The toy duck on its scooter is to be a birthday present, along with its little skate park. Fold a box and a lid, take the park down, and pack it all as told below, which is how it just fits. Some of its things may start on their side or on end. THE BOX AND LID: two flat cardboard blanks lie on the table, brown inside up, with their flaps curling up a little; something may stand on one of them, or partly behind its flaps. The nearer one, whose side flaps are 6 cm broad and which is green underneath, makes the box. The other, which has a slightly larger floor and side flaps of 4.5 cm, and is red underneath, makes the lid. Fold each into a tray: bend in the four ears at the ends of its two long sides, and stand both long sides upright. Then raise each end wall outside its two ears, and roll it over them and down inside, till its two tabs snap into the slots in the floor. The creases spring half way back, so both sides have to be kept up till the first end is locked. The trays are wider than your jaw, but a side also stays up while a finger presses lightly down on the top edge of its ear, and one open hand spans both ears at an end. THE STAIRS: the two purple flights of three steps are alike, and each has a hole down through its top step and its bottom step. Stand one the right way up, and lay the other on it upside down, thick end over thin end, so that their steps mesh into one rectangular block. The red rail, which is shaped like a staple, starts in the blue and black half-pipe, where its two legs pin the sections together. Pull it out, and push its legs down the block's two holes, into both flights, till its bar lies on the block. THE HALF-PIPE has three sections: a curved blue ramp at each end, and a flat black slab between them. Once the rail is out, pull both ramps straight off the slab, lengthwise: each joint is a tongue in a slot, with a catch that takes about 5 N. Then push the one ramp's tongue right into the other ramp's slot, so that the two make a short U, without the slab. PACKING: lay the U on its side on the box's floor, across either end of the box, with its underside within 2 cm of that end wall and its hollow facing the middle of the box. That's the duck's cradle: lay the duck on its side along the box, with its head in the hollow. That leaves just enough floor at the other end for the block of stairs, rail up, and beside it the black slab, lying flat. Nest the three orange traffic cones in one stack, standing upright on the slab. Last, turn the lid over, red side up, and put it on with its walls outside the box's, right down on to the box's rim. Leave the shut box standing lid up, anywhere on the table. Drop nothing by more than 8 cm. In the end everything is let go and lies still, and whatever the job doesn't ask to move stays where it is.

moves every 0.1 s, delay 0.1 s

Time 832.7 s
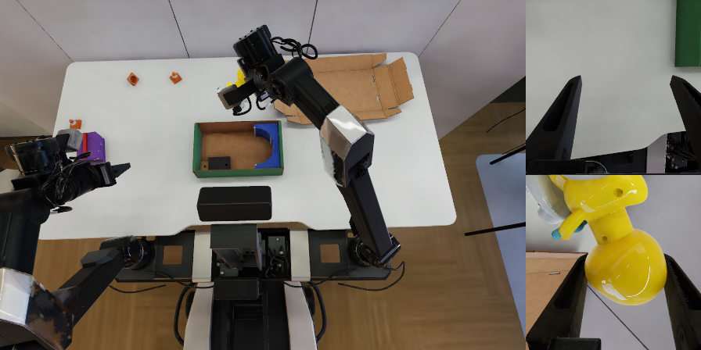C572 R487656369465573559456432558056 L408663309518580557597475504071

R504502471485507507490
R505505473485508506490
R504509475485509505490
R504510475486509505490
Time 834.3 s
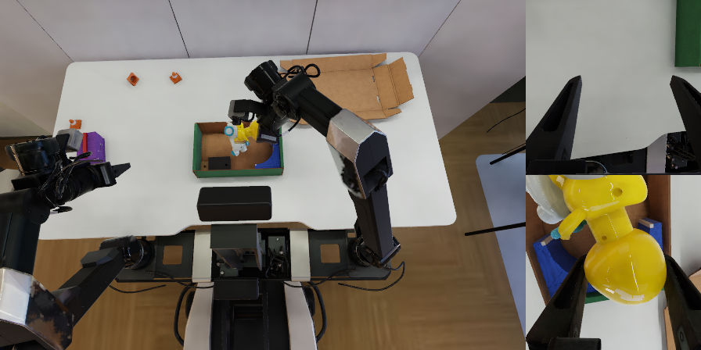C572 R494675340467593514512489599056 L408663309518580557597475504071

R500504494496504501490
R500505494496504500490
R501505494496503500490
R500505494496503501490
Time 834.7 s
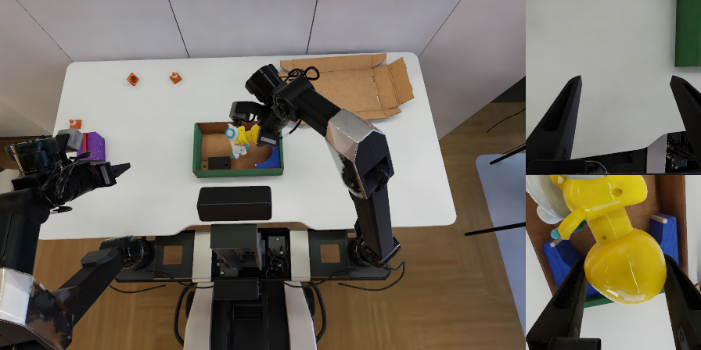C572 R495677338467594511518495598056 L408663309518580557597475504071

R501505493496504500490
R500503495497503500490
R499500497
hold
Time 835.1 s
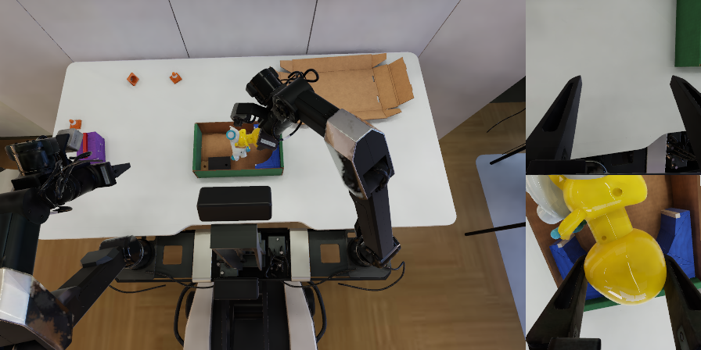C572 R495679336468594508522499597056 L408663309518580557597475504071

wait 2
R497499498496500498490
R495499497492500495490
R494509500495500497490
R495520502
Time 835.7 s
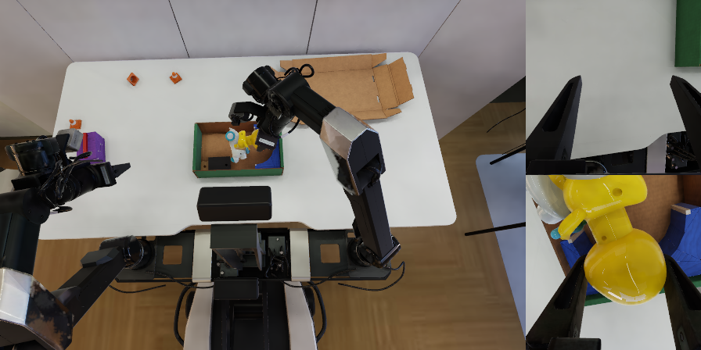C572 R495679335471596502523505597056 L408663309518580557597475504071

R500524500
R501522498
R501514498
R500511499
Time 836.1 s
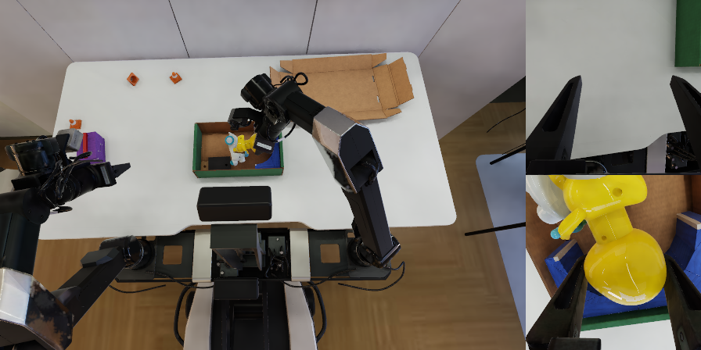C572 R494687335472596501523505597056 L408663309518580557597475504071

R499510500
R500510499
R501510499
R500508499
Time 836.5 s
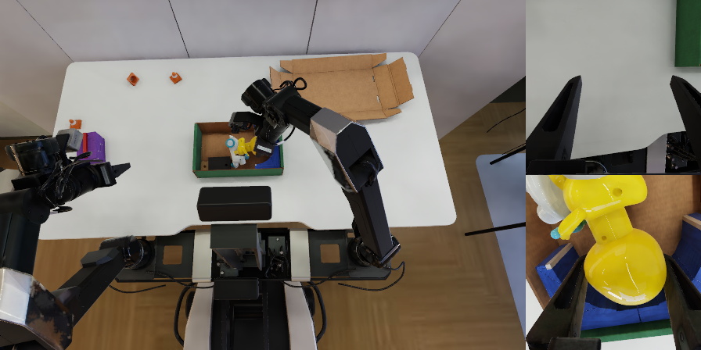C572 R494691335472596501523505597056 L408663309518580557597475504071

R500507500
R500507500
R500507500
R500505500500500500514
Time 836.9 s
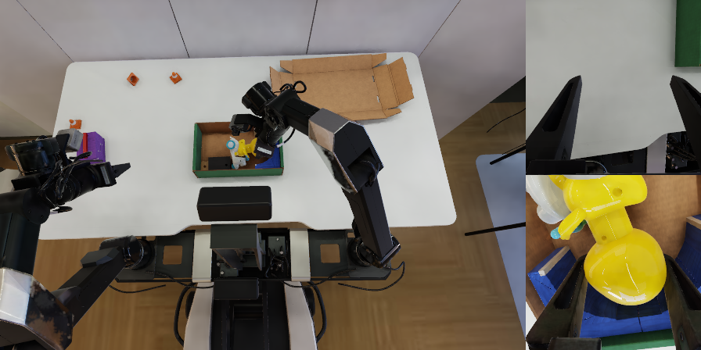C572 R494694335472596501523505597056 L408663309518580557597475504071

R500503500500500499508
R500501500500500499506
hold
hold
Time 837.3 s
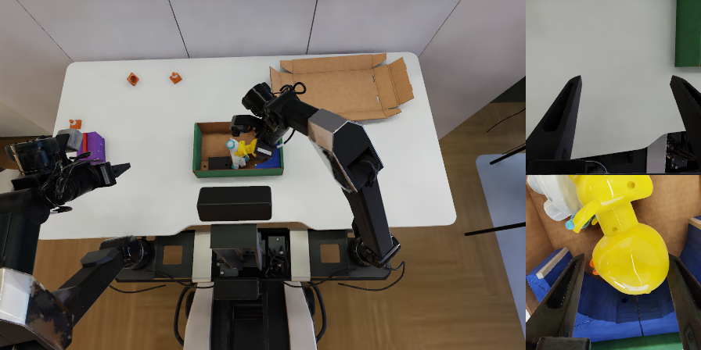C572 R494694335472596501522505597064 L408663309518580557597475504071

hold
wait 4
R504487499 L488508506498499502512
R509474499 L476515512495498504512
R511465501 L470521515493496504506
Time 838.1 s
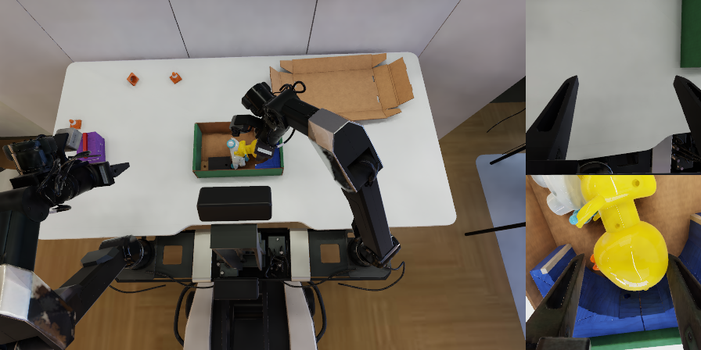C572 R495692334473596500523506597064 L405664311516581556597478504080

R508473503 L480516510494497502500
R511480501502503504500 L480516510494497502500
R517483498502504506500 L475518513494497504500
R522481497502506506500 L470521516493496505500
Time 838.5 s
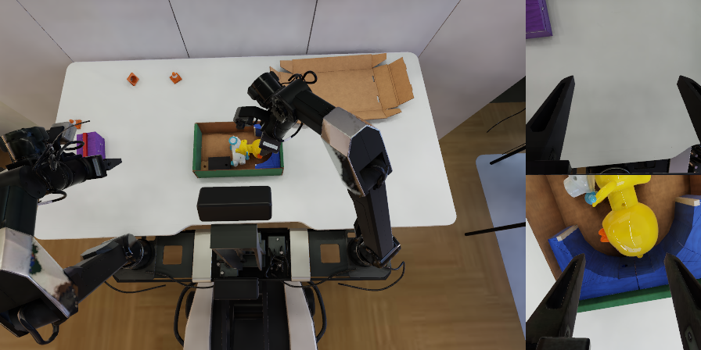C572 R499683334470595502524505597064 L396670315510585551598483509083

R516486498502505504500 L480516510494497503500
R515491497502505505500 L480516510495497502500
R517493496503507507500 L475517513494497504500
R522491495503509508500 L470521516493496505500
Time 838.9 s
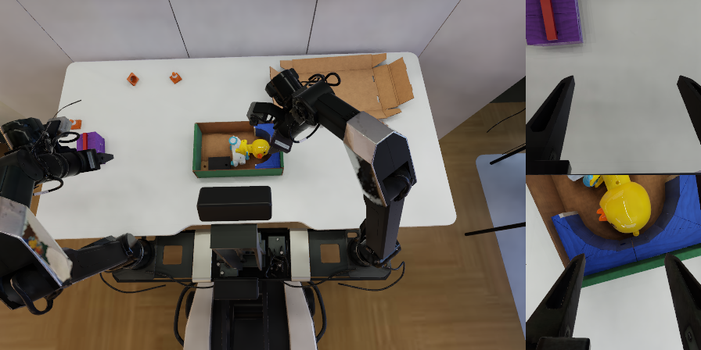C572 R505678334464593508530504595064 L387676319503589545598489514083

R515492496502506506500 L479516512495498502500
R516494496502506505476 L479515511495498502500
R518495496503507507476 L474517513494497504500
R523493495504508508487 L470520516493497505500
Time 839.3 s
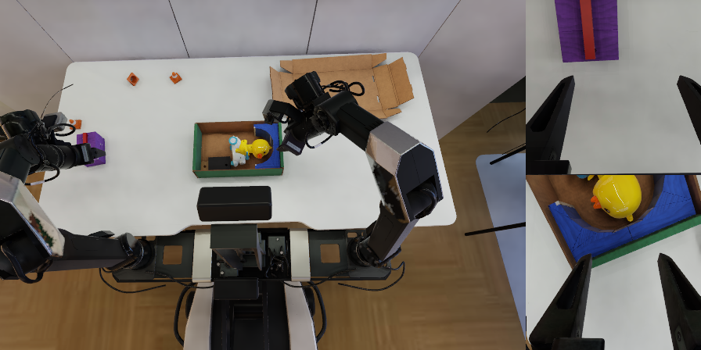C572 R511675333457589515539503592048 L377681324497592539598495518083

R516493496503506506500 L480516511495498503500
R520493495503508507500 L492508505
R527490494504511511500 L498503501
R535487492505513512500
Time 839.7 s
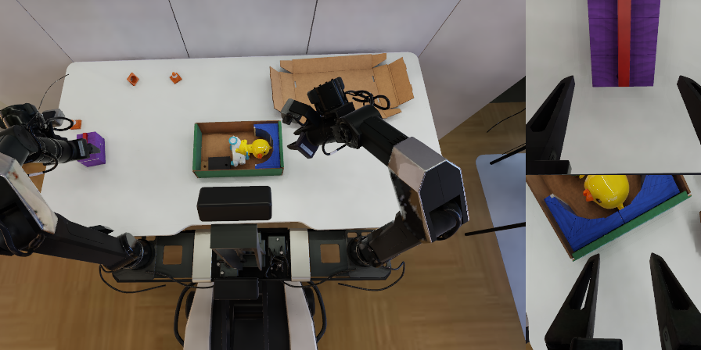C572 R518672332449583524548504588041 L371686327494594533598500520083

R534486492506514512500
R531489493506513512500
R527492493505510510500
R523494494503509507500
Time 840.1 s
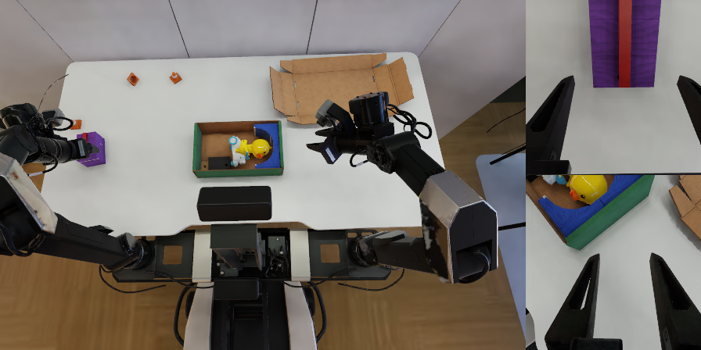C572 R530666330441571539561507579041 L371686327493594534598500520083

R514497496502506504500
R511497497502504504500
R510497497502504505500
R511497498502505504500
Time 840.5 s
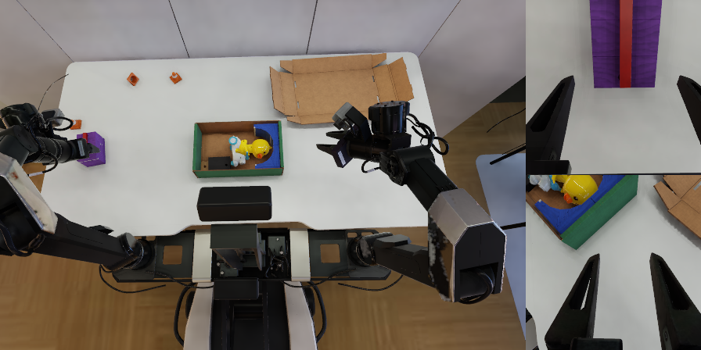C572 R535664329440566545566510574041 L370686327493594534598500520083

R509497497502504503500
R509498497501503503500
R508498497501503503500
R508498498501503503500
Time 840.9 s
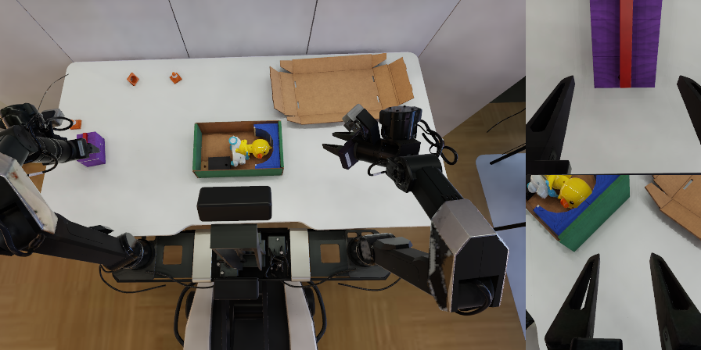C572 R539663328439562550570511571041 L370686327493594534598500520083

R507498498501503503500
R505499499
R502500499
hold
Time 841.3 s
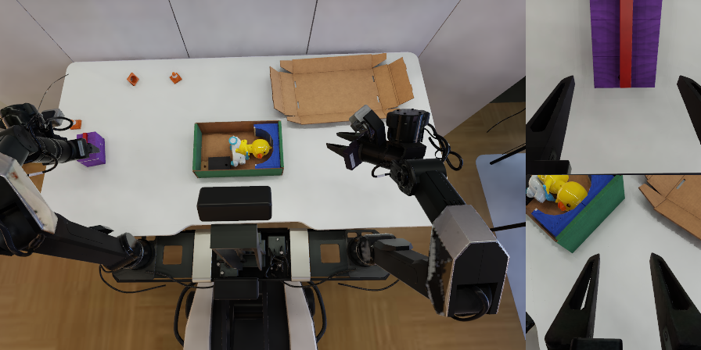C572 R541662328439560552571513569041 L370686327493594534598500520083

hold
L500508503
L499517506
L500522506
L501521504
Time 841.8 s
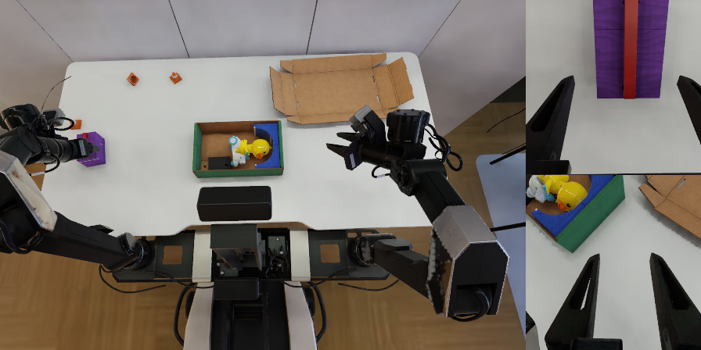C572 R541662328439560552571513569041 L369689329492593535598501521083

L501517504
L501511502
L501509502
L501509502
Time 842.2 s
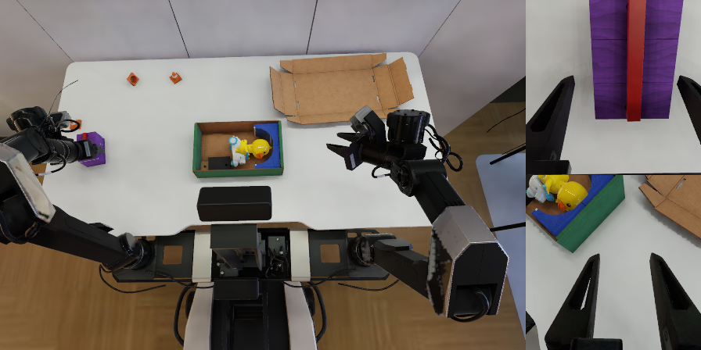C572 R541662328439560552571513569041 L369694330492594534598501520083

L502510502
L502510502
L502509502
L501509502
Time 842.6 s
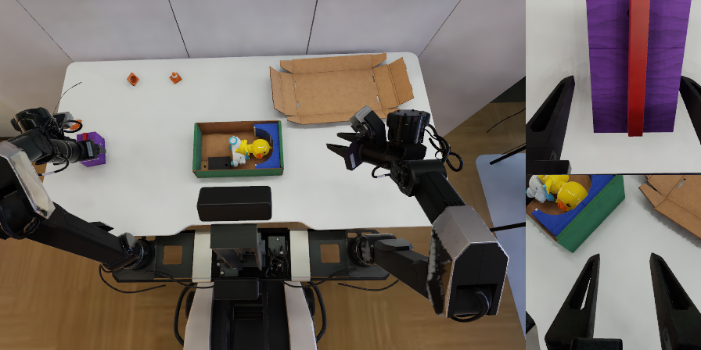C572 R541662328439560552571513569041 L369697331492594535598501520083

L501506501499500499460
L502504500499500498460
L502502500500500499460
L501501500500500499460
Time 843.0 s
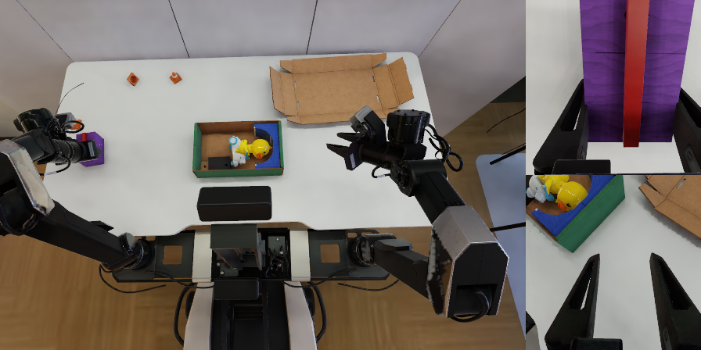C572 R541662328439560552571513569041 L369699332493594534598500520054

L501501500500500499460
L502501500499500499460
L502501500
hold
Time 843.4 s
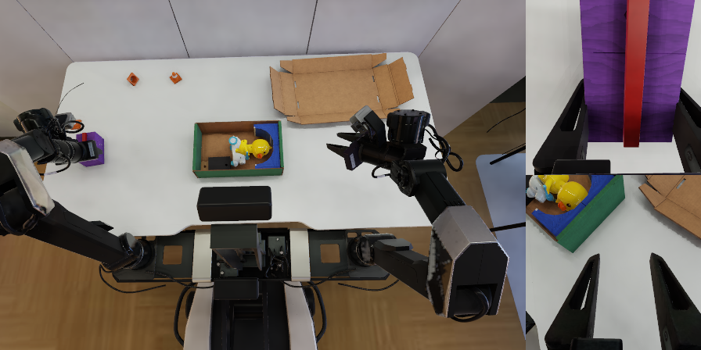C572 R541662328439560552571513569041 L369699332493594534598500520054

hold
hold
L508482500499503500490
L515462501499506501490
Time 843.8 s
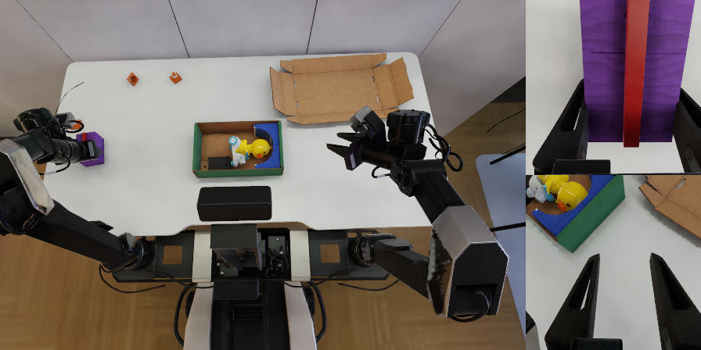C572 R541662328439560552571513569041 L369698331494594533598499520054

L524457504500514502490
L526458510503519503490
L530466507502520503490
L531470506502520502490
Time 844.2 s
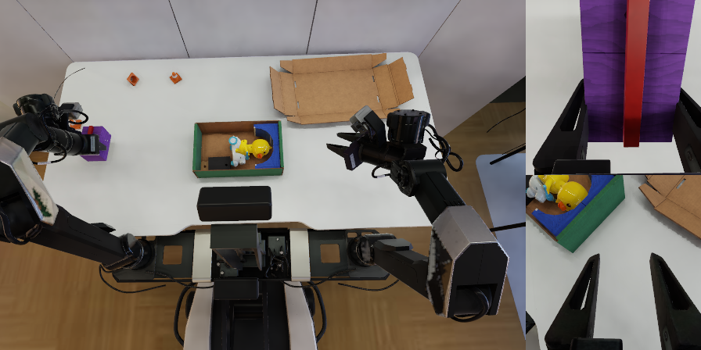C572 R541662328439560552571513569041 L379687331500596528600500501054

L532472506502520502490
L532473506501520502490
L533477506501521502490
L533481506502521501490
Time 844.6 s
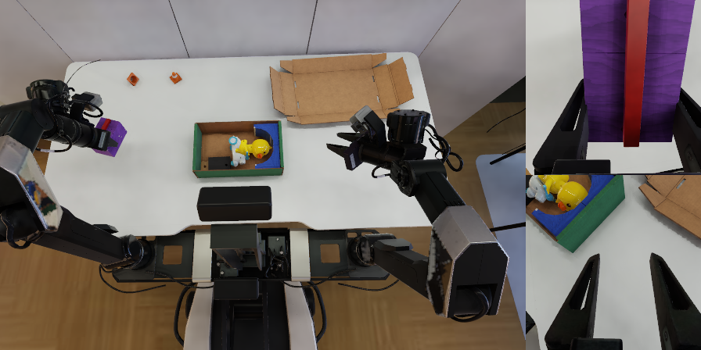C572 R541662328439560552571513569041 L392678333506596526597501474054

L533487505501520501490
L533490504500520501490
L534493505500521501490
L534495505501520500490
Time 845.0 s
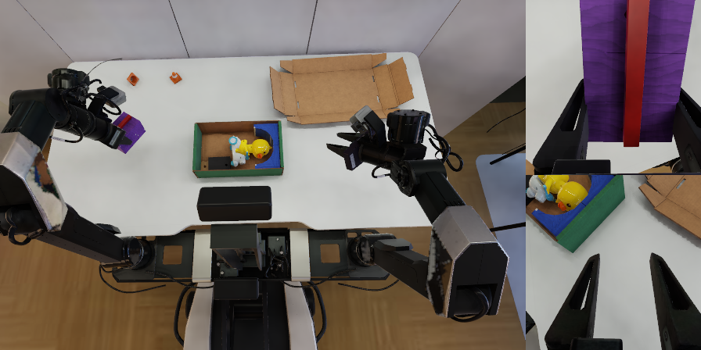C572 R541662328439560552571513569041 L404674334512597522585501448054

L535496505501520500490
L535496504500521501490
L536497504500521501490
L536498504501520500490
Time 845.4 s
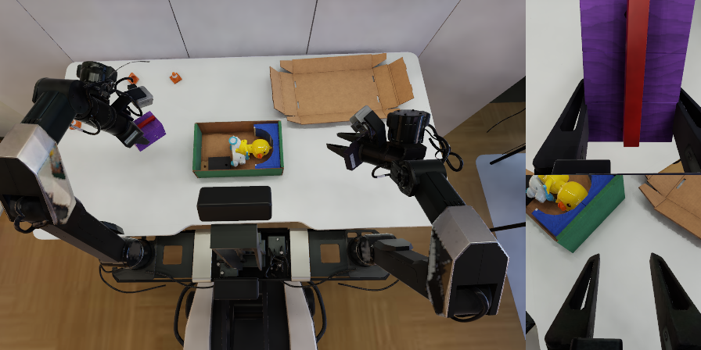C572 R541662328439560552571513569041 L417674336516597516568501426054

L537500504501520500490
L537500504500521501490
L538501504500521500490
L539502505500520500490
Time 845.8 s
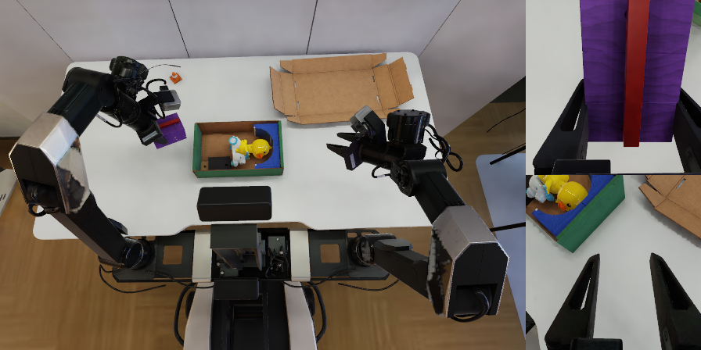C572 R541662328439560552571513569041 L431674337519598510544500410054

L537503504500519500490
L533503504500517500490
L526503503501513500490
L521502503501510500490
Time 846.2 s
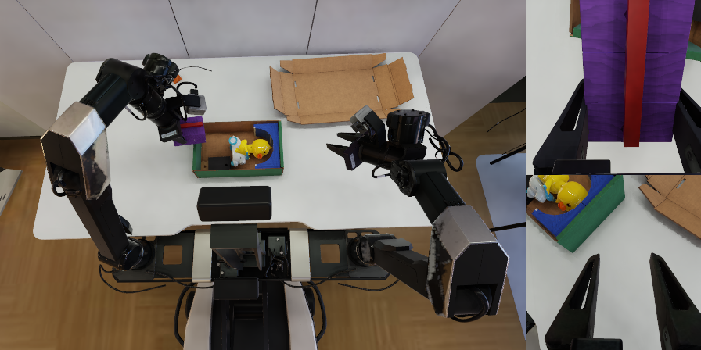C572 R541662328439560552571513569041 L444677339520598504521499402054

L518500502501508499490
L515499502501507499490
L512499502501506499490
L510498502501505499490
